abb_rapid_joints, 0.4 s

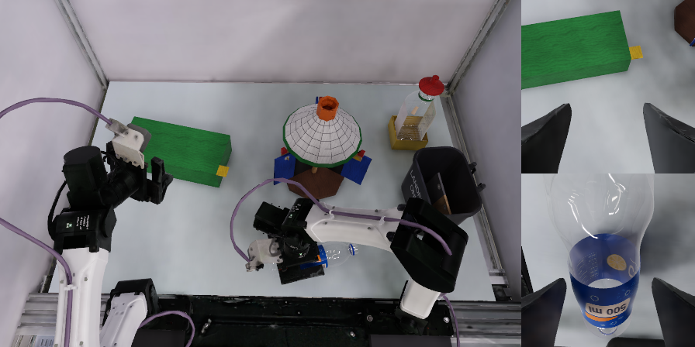R joints 63 100 62 -52 -1 -41, 140 -78 41, 0 -1 -100, 97 25 -1, 85. L joints 7 43 53 -39 26 14, 248 268 273, 84 -35 -42, -39 -92 -1, 66. Camera -180 27 983, 51 2 -86, 2 -100 -1
T_ROB_R: MoveAbsJ [63.2,100.2,61.7,-52.1,-0.6,-41.1], vmax, fine, tool0;
T_ROB_R: g_MoveTo 85.0;
T_ROB_L: MoveAbsJ [6.9,42.9,53.0,-38.6,26.0,14.1], vmax, fine, tool0;
T_ROB_L: g_MoveTo 66.1;

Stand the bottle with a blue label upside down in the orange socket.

T_ROB_R: MoveAbsJ [63.4,101.2,58.7,-48.2,-0.2,-40.8], vmax, fine, tool0;
T_ROB_R: g_MoveTo 84.8;
T_ROB_L: g_MoveTo 66.2;
